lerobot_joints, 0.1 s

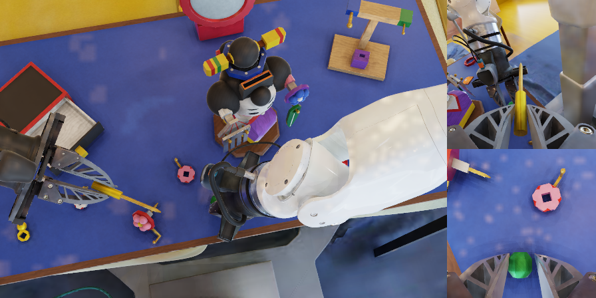R joints -3 -54 -43 -124 94 20 -32, 272 9 226, 21 39 -90, 88 -47 0, 23. L joints -6 -14 29 -95 -52 -41 -78, 270 169 410, -32 -80 -51, -81 50 -29, 11. Camera 78 31 1036, 34 -5 -94, -15 -99 0
{"right_j1.pos": -2.7, "right_j2.pos": -53.9, "right_j3.pos": -42.6, "right_j4.pos": -124.4, "right_j5.pos": 93.7, "right_j6.pos": 20.3, "right_j7.pos": -32.3, "right_grip.pos": 29, "left_j1.pos": -6.0, "left_j2.pos": -13.7, "left_j3.pos": 29.3, "left_j4.pos": -95.3, "left_j5.pos": -52.1, "left_j6.pos": -41.1, "left_j7.pos": -77.8, "left_grip.pos": 13}

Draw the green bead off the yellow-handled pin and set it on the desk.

{"right_j1.pos": -2.8, "right_j2.pos": -53.9, "right_j3.pos": -42.6, "right_j4.pos": -124.6, "right_j5.pos": 93.7, "right_j6.pos": 20.3, "right_j7.pos": -32.4, "right_grip.pos": 40, "left_j1.pos": -6.0, "left_j2.pos": -13.7, "left_j3.pos": 29.3, "left_j4.pos": -95.3, "left_j5.pos": -52.1, "left_j6.pos": -41.1, "left_j7.pos": -77.8, "left_grip.pos": 0}
